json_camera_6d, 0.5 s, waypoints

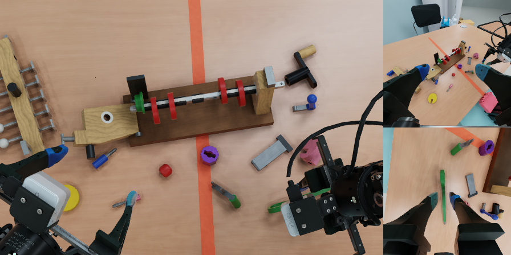R 164 104 887, -43 17 89, -33 -94 2, 21. L -113 57 715, 53 -65 55, 83 52 -19, 92. Camera 918, 0 -30 -95
{"right": {"position": [0.164, 0.104, 0.887], "rotation": [-0.839, 0.289, -0.462, -0.333, -0.943, 0.015], "gripper": 0.021}, "left": {"position": [-0.113, 0.057, 0.715], "rotation": [0.166, -0.560, -0.812, 0.834, 0.518, -0.187], "gripper": 0.092}}

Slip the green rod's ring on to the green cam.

{"right": {"position": [0.159, 0.108, 0.909], "rotation": [-0.837, 0.287, -0.466, -0.331, -0.944, 0.013], "gripper": 0.021}, "left": {"position": [-0.113, 0.057, 0.715], "rotation": [0.166, -0.560, -0.812, 0.834, 0.518, -0.187], "gripper": 0.092}}
